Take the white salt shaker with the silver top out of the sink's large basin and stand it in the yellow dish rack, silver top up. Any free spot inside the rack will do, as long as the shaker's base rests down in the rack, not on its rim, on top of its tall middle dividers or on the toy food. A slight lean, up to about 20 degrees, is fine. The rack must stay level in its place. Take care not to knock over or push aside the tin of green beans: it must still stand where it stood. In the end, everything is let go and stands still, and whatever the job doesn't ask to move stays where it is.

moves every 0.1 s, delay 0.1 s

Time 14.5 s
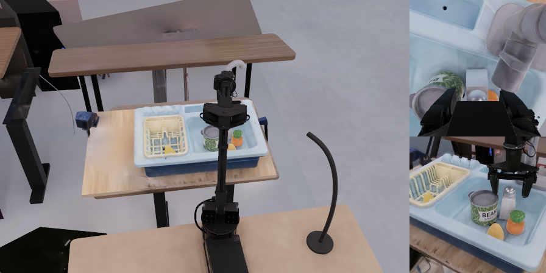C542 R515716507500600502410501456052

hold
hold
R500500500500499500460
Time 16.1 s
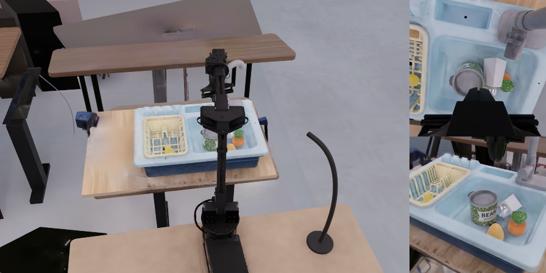C542 R501697502499600500404499472000

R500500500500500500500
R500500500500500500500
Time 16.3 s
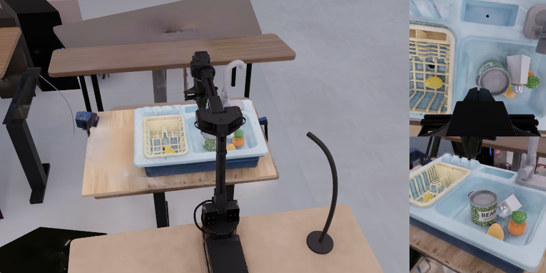C542 R494696500499600500405499468000

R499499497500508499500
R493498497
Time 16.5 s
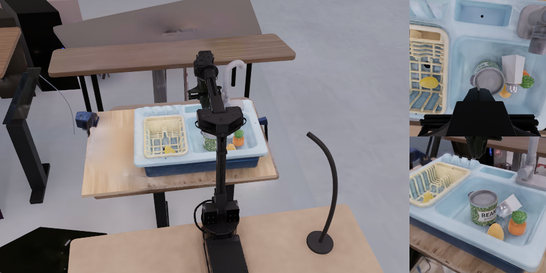C542 R496696500499600500403499476000

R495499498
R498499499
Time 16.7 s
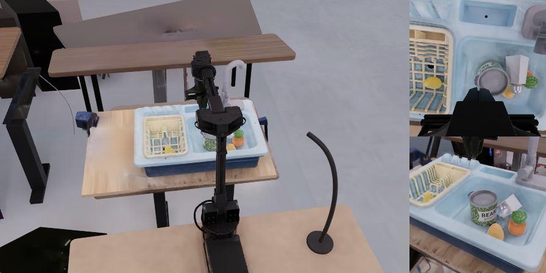C542 R496696500499600500403499475000

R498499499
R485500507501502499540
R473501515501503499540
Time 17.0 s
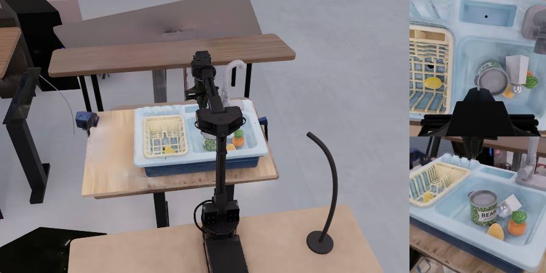C542 R495696501498600500403499478010

R458504523500503499540
R450508527499504499522
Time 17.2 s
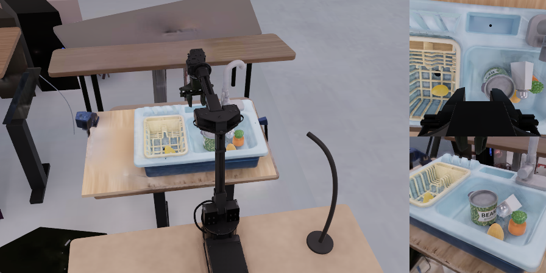C542 R488696506498600502402498481043

R452509525500503499509
R458510521499502498500
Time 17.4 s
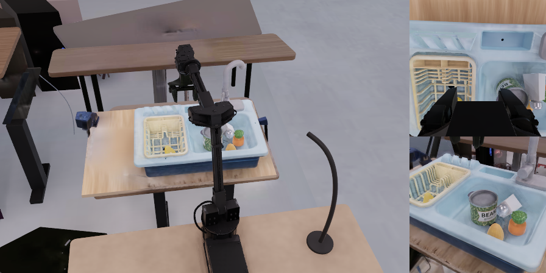C542 R479697512497600503401497484051

R468507516
R474507513499501498500
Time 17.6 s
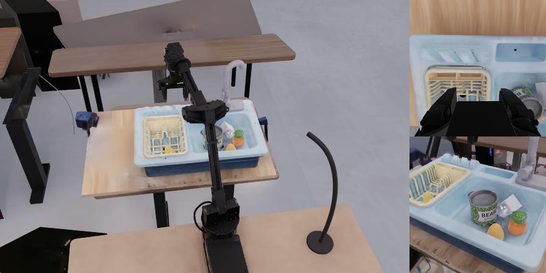C542 R472697515497600502401498485051

R486505506
R494504501
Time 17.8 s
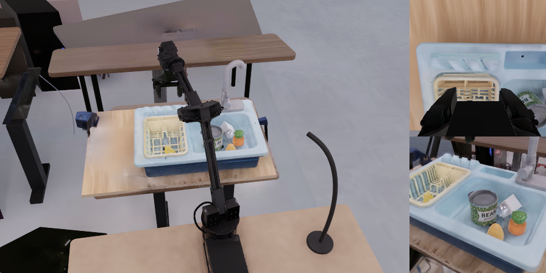C542 R469699517498600502401498485051

R498500499
R499498499
